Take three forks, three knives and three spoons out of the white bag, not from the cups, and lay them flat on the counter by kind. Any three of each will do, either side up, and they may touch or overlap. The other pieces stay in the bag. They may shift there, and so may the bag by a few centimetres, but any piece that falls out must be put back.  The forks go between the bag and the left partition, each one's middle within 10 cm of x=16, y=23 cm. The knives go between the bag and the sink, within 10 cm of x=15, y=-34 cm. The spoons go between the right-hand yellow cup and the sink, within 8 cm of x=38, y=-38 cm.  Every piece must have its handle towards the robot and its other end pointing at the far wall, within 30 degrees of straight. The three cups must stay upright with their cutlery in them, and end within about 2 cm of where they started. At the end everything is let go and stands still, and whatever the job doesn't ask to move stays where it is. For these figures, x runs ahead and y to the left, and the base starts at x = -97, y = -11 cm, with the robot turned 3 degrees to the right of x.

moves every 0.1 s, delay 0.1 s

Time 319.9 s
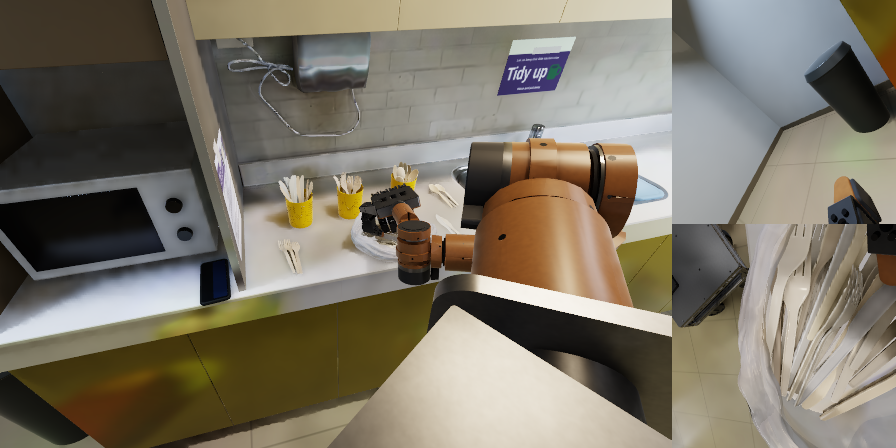C538 R539668454504599485446490416025e608623370 L318734238417541538545508589151e365636173 E455538

R500501500504501502500
R500500499505501502500
R501500500505500503500
hold
hold
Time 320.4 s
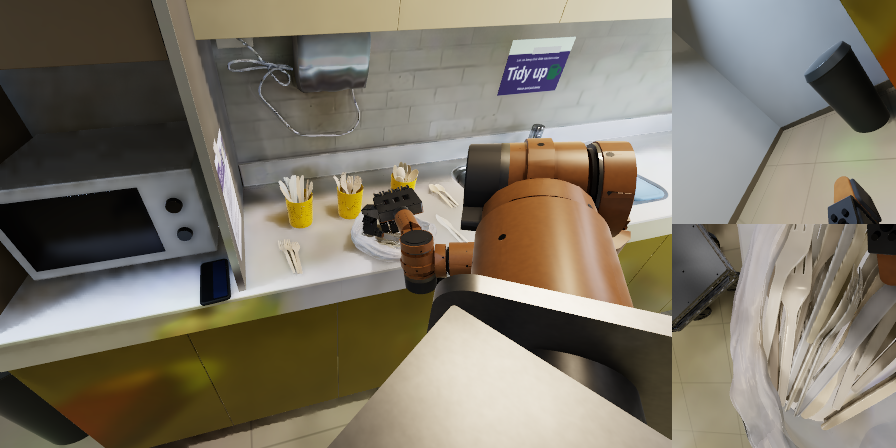C538 R539669454500600493446494416025e610623367 L318734238417541538545508589151e365636173 E455538

hold
hold
R499500499502500499500
R499500499504499499500
R499500500504499499500
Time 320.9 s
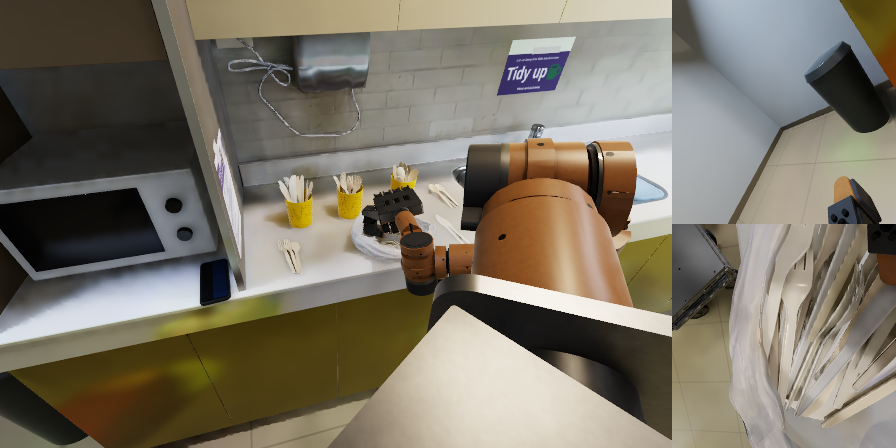C538 R539669454500600495446496416025e610623367 L318734238417541538545508589151e365636173 E455538

R501500500504499498500
R500500499504499498500
R501500499504499498500
R500500500503499499500
hold
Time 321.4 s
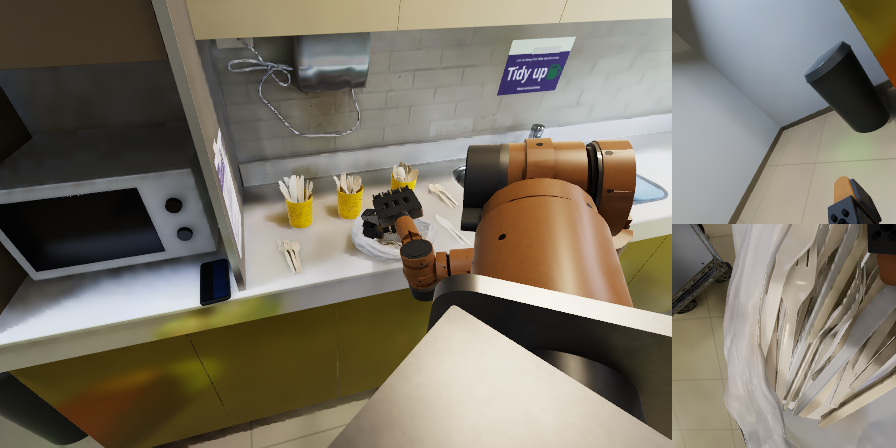C538 R539669454503600502448503415025e610623366 L318734238417541538545508589151e365636173 E455538

hold
hold
hold
hold
hold
R499500500501496500492
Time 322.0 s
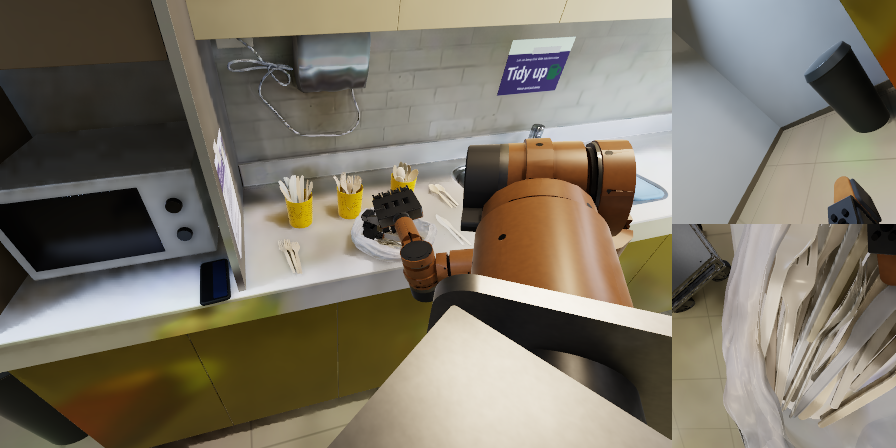C538 R539669454503600503448504415025e611623366 L318734238417541538545508589151e365636173 E455538

R498500501501493499492
R500500501501492498500
R500500501501493499500
R501500501501497499500
hold
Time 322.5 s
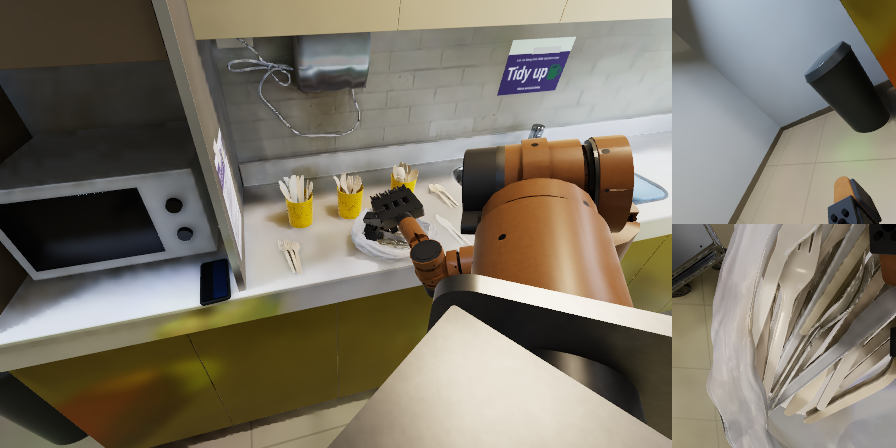C538 R538669454504600505458506410017e616619368 L318734238417541538545508589151e365636173 E455538

hold
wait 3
R500500500502500499500
R500499500504499499500
R500499500505499499500
R501498500506499498500
